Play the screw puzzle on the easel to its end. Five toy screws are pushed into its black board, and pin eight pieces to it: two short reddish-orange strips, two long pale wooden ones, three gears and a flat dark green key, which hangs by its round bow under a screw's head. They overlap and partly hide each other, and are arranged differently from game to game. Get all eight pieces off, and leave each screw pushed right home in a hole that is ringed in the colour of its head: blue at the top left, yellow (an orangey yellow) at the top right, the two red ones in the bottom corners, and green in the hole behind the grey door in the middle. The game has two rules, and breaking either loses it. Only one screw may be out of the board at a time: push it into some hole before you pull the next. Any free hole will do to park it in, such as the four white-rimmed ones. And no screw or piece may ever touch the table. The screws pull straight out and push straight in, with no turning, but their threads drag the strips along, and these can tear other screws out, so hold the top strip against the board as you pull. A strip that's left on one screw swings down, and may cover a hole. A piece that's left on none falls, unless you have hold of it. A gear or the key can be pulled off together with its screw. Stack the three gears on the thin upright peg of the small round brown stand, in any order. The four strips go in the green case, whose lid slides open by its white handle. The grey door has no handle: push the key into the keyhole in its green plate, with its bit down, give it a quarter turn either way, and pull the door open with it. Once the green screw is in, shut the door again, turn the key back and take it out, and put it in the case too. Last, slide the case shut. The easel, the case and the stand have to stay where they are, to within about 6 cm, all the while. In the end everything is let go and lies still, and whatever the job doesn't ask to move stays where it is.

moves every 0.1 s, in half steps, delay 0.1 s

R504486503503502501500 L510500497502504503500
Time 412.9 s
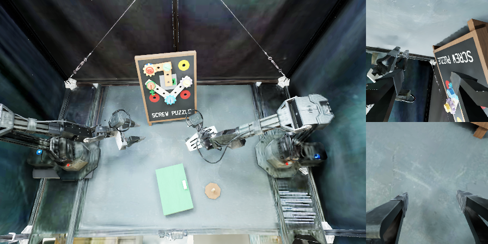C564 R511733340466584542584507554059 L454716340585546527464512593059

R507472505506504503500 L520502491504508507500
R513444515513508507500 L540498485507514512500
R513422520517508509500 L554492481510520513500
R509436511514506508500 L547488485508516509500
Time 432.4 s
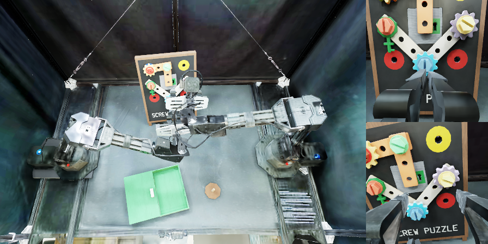C564 R500674370486538591598518508059 L489694360487522597599502513000

R527554549490514510500 L506496572522500506500
R520546539492510507500 L502502561516500505500
R514542533493508504500 L500502548514498504500
R511538528494506501500 L498504542511498503500
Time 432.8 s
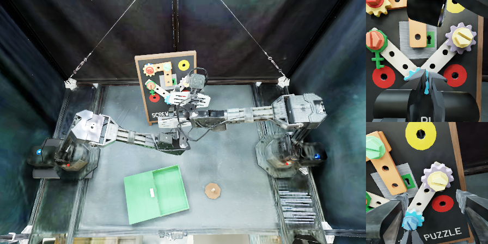C564 R502680376488541591597525501059 L490694368488513598599503512000

R511538524496506497500 L498504538511498503500
R508536523498504497500 L497502536508498502500
R508530523497504495500 L496506534506498503500
R506528524497504495500 L497504531505498502500
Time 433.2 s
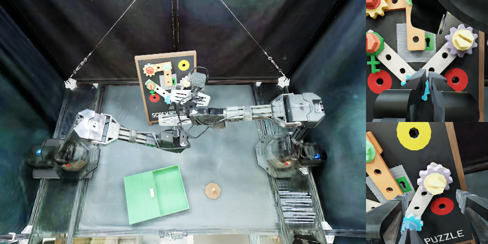C564 R503683379489542590596528499059 L490694371488510599599503512000

R506524519 L495504528505498502500
R505520513 L496502525505498502500
R506518510 L495502524504496503500
R507512508499502498500 L497500520
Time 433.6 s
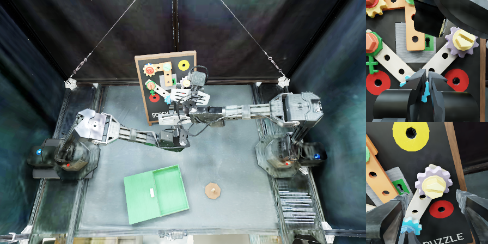C564 R503684381490543590596527498059 L490695372488509599599503512000

R506504506 L496498518
R507504505 L498498517
R506504506 L499498519
R506506506 L499498519
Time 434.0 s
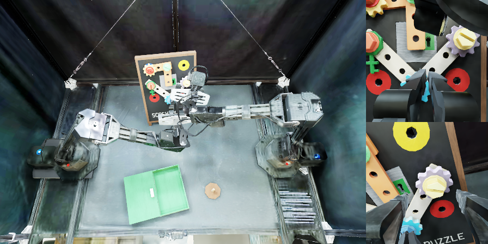C564 R503684381489543590596528498059 L489695372488509599599503512000

R505506504 L499496519
R507504508 L499498519
R507506508 L499496519
R507508508 L499496519
R506504506 L499496519
R506508506 L499496519
R506506506 L499496519
R506506506 L499498519
R506506506 L500496521
R506506506 L500498521
R506506506 L499496519
R507506508 L499496519
R506506506 L499496519
R506504506 L499496519
R506506506 L500496521
R505506504 L500498516
R506504506 L500498509
R506506506 L501496506
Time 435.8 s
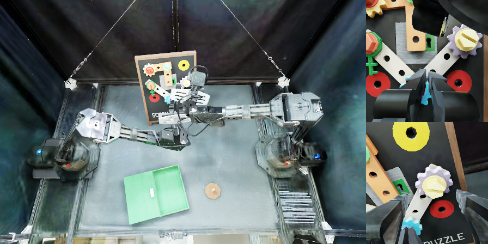C564 R503684381490543590596528498059 L489695373487509599599503513000

R505506504 L501496506
R505504504 L501496506
R506506506 L501496506
R505506504 L501496506
R505504504 L501496506
R504506503 L501496506
R503504501 L501496506
